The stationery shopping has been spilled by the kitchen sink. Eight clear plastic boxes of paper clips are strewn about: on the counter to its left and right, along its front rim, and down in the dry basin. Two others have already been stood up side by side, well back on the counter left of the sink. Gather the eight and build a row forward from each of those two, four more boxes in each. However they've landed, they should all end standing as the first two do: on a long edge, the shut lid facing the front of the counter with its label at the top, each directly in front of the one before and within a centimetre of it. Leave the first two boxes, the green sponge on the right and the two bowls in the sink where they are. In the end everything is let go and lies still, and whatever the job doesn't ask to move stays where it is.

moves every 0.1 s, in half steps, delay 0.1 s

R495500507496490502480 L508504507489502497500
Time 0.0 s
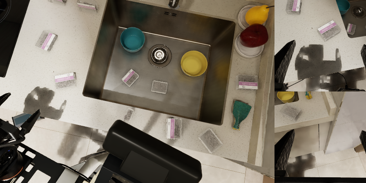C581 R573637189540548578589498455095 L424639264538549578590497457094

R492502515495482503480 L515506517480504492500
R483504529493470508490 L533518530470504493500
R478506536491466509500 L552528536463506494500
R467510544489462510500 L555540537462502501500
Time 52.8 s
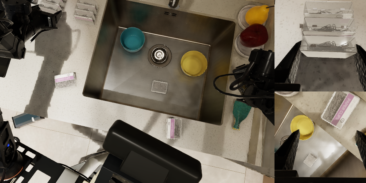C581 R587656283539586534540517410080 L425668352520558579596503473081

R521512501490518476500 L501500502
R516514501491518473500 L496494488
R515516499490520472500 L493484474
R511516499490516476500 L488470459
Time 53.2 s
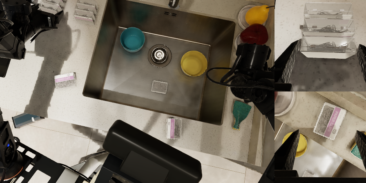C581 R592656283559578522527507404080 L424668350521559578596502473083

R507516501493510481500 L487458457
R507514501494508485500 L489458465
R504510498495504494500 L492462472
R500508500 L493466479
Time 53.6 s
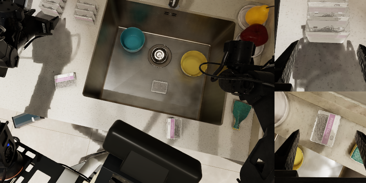C581 R593658283568572516521502402080 L422663343521559578596502473083

R501504497 L495470482
L496474484
L497480486
L496482488
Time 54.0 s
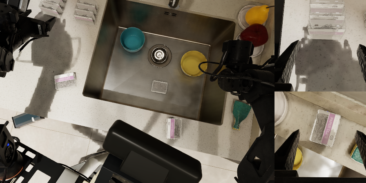C581 R593658283568572515521501402080 L422659341521558579596502473083

L496482488
L495484487
L496486488
L498490492
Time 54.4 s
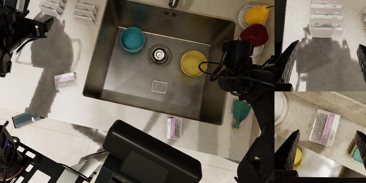C581 R593658283568572515521501402080 L421657339521558579596502473083

L498494496
L498496496
L498498496
hold
hold
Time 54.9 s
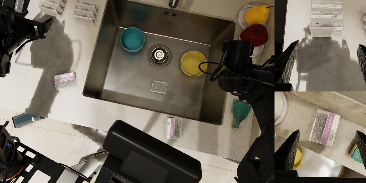C581 R593658283568572515521501402080 L421656338521558579596502473083

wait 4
R506516503502498499500 L503496489489496501506
R514534506 L506492481479492499506
R519548502498498501500 L517476471478492500500
R525552501 L525468460478492500500
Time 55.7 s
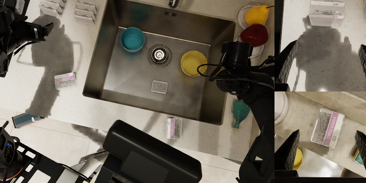C581 R594662284567572517523502403080 L421658334517567572597500477088

R521548501 L531472450477492499500
R516540501 L533474447477492499500
R512528501 L534478444478494500500
R509520500 L536482443479496499500
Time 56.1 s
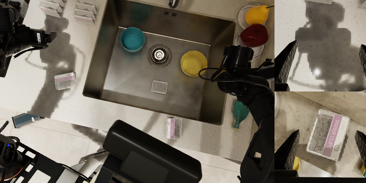C581 R598670285567572517523501403080 L426656321512582556599496484088

R504512500499500498460 L535488441479494498500
R502506499500500500460 L533492442476494497500
R502504499500500500471 L532496445472494499500
R502502499500500500480 L529498447470492499500
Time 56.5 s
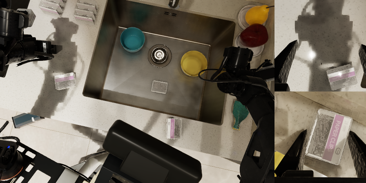C581 R598672285567572517523501403057 L430655310510590542599493490088

R502502499500500500480 L526500455469492500500
R502502499500500500481 L524502463467492501500
R499492498 L521504471467492501500
R496480497 L516510474465490502500
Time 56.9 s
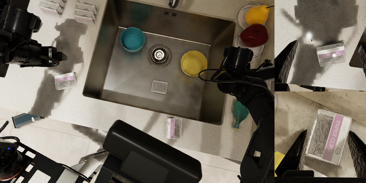C581 R598671285568572517523501403057 L435655299508598518600492499088

R492458497 L514510479463490503500
R491444500 L512510485465490502500
R494448505 L510510493478494500500
R492454506 L506512495485496501500
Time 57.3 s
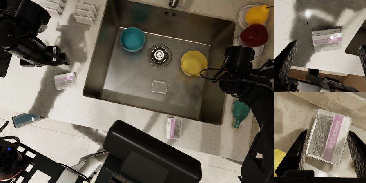C581 R598665284567572516523499403057 L437656295506600498600494507088

R493460504 L504508495485494501500
R491460505 L504506495485494501500
R494462505 L505508497488496502500
R494470505 L504508498489496501500
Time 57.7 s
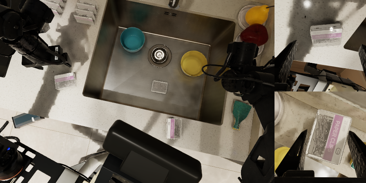C581 R597661283567573515523499403056 L438656293506599490599495510088

R496478505 L503506501493498499500
R497486504 L505506497485496501500
R497492504 L504508491477492503500
R499492503 L506510495479492502500
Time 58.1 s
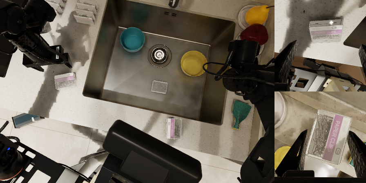C581 R596658284567572516523499403056 L438656292506598481599496512088

R499492503 L503512494479492502500
R499492503 L505512493477492503500
R499492503 L503512496486494503500
R498496501 L501510502494498501500
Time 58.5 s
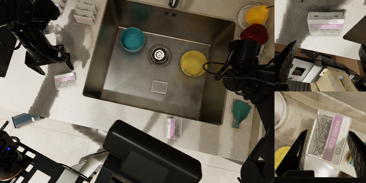C581 R596658284567572516523500403056 L439658290506594467598499517088

L499506503
L500504504
L502504504
L502502504
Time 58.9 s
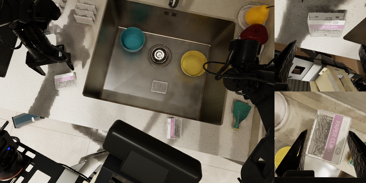C581 R596657284567572516523501403056 L439658290506594467598500518088

hold
hold
hold
hold
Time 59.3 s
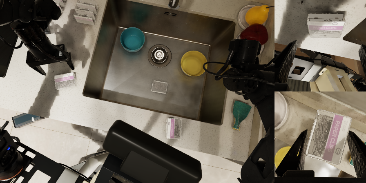C581 R596657284567572516523501403056 L439658291506594467598500518088

hold
R491494500498488501490 L500518496487498497500
R484490499496478500490 L500536491478498496500
R465480493495470503490 L497556486470498498500
R451476492497464504490 L498562483467496497500
R438478489497462504490 L499556485479496498500
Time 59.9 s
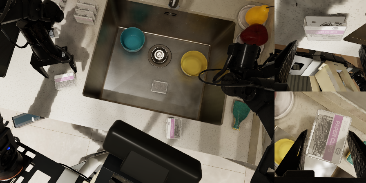C581 R590655284563573527542497409056 L440665288511587452598498519088

R432480486498462501490 L495546487491498500500
R428484487498464501490 L497530490
R427488486499466503490 L500520491
R427492486499466503490 L500512496498500501466
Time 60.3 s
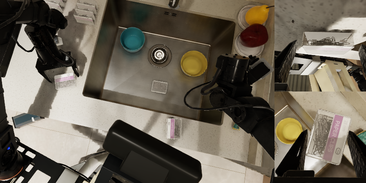C581 R578653282555574539561496421056 L440671287511585449598499520088

R427496486499466503490 L500506496498500501466
R426498487499466503490 L501502497500500500479
R427500486499466503490 L501502497501500502489
R426500487499464503490 L501502497501500502489
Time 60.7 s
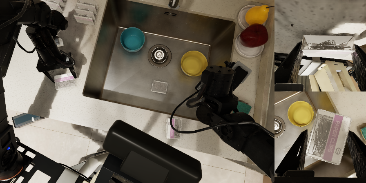C581 R562652279542574552580496441056 L440672287511585448598500521067

R428502487499466503490 L502502499500502500489
R427502488501466502490 L499490503
R427504488501466502490 L499480503
R426506487499466503490 L498458505
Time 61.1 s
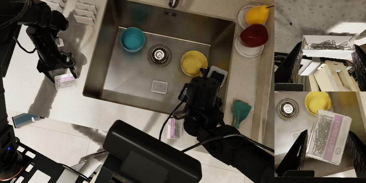C581 R547652277528575560592496462056 L440671286511584447598500520067

R427504488498466501490 L497442511
R427504488498466501490 L497428515
R424506488499466503490 L498426517
R424508488498466501490 L499450512
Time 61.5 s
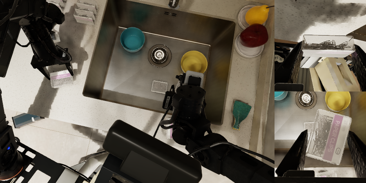C581 R535652276515575565598497481056 L440662287511584446598500520067

R423510486498466501490 L499478507
R423510486498466501490 L496492502
R423510486498466501490 L496494502
R423510486498468501490 L498494501
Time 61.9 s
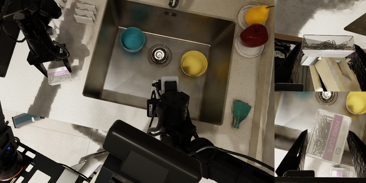C581 R519653273498575566600497507056 L440658288511584448598500520067

R423508486498468501490 L498494501
R424508488498466501490 L498496501
R424506488498466501490
R424508488498466501490
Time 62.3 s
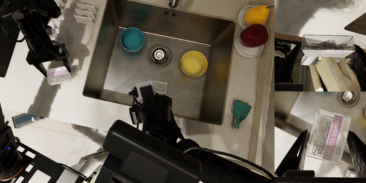C581 R505654270483576563596497529056 L439658288511585448598500520067

R421508487498464501490
R424510488498466501490
R424510488498466501490
R423510486498464501490
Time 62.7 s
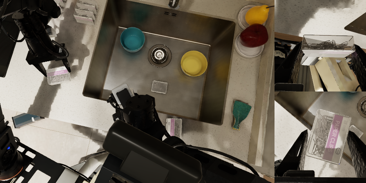C581 R490655268468576556586498552056 L439657288511585448598500520067

R423512486498464501490
R424514488498464501490
R424518488497464499490
R424522488498464501490
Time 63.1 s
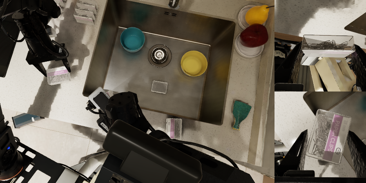C581 R476656265455577546570498571056 L439657288511585448598500520067

R423524486498462501490
R427530486498460501490
R432532486498460501490
R444536488498462501490
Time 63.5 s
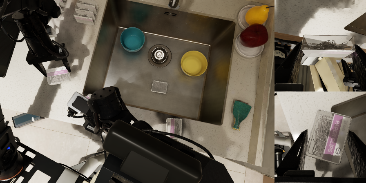C581 R464660263445576534551499586056 L439657288511585448598500520067

R452536491498462501490
R470534495498466501490
R481532498498472501490
R494534501497486499490
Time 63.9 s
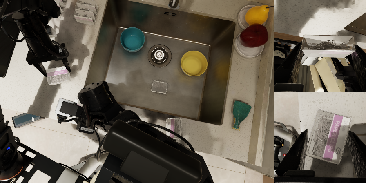C581 R455665260437576518526499597056 L439657288511585448598500520066

R499534503
R500528500
R500524500
R502518499
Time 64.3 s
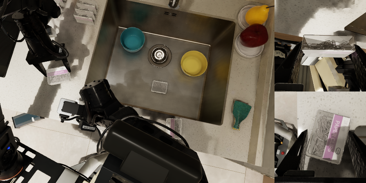C581 R454669261437576516523499597056 L439657288511585448598500520066

R502512499
R502508499500498500525
R500506500500498500525
R500506500498500501518
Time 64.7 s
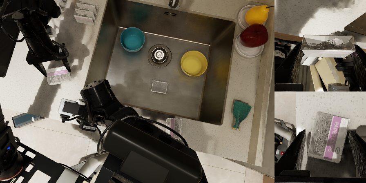C581 R454670261437576515523499597077 L439657288511585448598500520066

R502506499
R502506499
hold
hold
